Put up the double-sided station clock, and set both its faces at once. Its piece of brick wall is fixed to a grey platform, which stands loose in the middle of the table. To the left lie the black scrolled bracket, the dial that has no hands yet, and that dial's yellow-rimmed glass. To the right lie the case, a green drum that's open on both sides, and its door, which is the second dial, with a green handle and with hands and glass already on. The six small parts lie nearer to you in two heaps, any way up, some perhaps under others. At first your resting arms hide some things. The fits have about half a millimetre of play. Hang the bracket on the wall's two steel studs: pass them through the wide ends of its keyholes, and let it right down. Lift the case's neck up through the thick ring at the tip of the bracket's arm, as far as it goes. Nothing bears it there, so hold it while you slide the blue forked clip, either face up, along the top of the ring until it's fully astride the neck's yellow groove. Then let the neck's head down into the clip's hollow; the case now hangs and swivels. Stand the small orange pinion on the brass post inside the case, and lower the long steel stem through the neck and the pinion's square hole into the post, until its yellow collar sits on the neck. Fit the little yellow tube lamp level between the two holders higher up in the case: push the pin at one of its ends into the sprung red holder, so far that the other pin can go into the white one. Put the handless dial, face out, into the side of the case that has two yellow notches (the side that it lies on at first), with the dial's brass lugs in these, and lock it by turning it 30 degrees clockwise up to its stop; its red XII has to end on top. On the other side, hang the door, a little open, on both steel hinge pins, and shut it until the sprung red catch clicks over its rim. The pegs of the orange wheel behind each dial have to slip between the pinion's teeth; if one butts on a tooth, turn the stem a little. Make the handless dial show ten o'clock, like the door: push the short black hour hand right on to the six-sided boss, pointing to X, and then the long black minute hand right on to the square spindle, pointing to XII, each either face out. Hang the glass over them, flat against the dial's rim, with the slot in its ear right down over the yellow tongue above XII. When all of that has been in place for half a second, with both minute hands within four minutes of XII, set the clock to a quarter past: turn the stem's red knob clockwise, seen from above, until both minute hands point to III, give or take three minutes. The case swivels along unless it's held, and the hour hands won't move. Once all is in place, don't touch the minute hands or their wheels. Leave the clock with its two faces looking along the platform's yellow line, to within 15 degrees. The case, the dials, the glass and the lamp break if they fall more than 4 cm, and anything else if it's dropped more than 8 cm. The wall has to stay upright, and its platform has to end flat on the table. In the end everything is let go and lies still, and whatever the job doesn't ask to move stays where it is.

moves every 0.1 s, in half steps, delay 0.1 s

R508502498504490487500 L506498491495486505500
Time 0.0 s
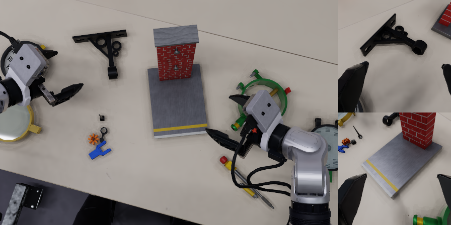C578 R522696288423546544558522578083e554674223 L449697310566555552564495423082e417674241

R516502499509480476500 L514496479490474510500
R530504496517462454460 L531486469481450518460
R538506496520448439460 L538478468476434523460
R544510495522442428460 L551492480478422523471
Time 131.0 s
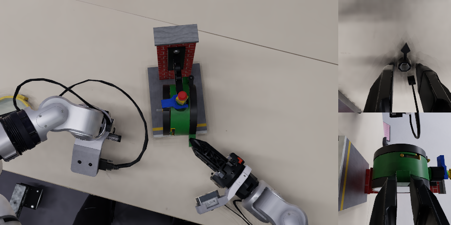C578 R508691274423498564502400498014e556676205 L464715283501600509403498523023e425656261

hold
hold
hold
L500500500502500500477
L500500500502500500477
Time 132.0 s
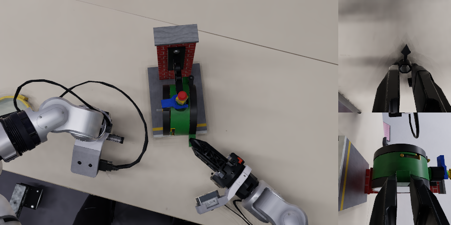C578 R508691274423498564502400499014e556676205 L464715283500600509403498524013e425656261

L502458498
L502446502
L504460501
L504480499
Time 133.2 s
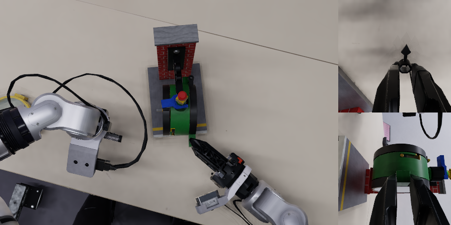C578 R508691274423498564502400499014e556676205 L464707283501600509403499524013e424653261

hold
L508498498494484499490
L515496495489470496490
L527492493478442490490
L533488491471426486490
L537488491461416479490e507494505
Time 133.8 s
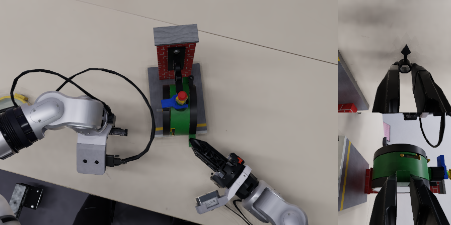C578 R508691274423498564502400499014e556676205 L467706282503600502400503503013e425653262

L533488491456414476490e500492502
L527488494452416473490
L527488494449420471490
L527484501449422468490
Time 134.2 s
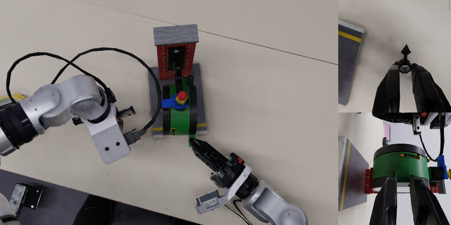C578 R508691274423498564502400499014e556676205 L473704281524595480415510449013e425653262

L525482503446424466490
L522480508444428464490
L520478510441430463490
L519476513439434461490
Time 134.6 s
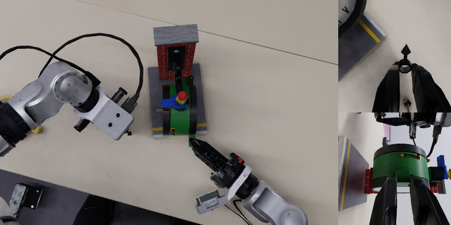C578 R508691274423498564502400499014e556676205 L477701281549581468442503418013e424656260

L518476511437436462490
L517476513435438462490
L515474515433440462490
L516474517431444463490
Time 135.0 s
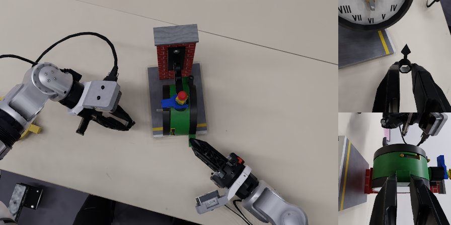C578 R508691274423498564502400499014e556676205 L479698282577555467475479405013e423660258

L514474518427446464490
L511476516424448466490
L511476516422450469490
L513476516421454471490
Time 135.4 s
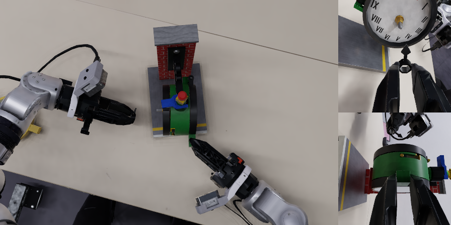C578 R508691274423498564502400499014e556676205 L482694285595525479497443418013e423665255

L517476515419456472490
L524484509443472481490
L533490502469486488490
L526496497489498496490
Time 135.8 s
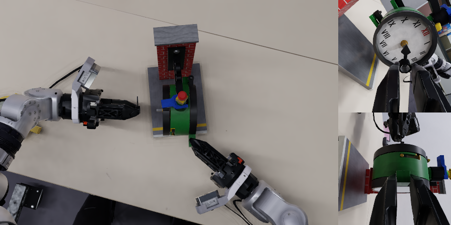C578 R508691274423498564502400499014e556676205 L485691288600506496503416446013e423668253

L513496495
L503500495
L503500495
L503500495
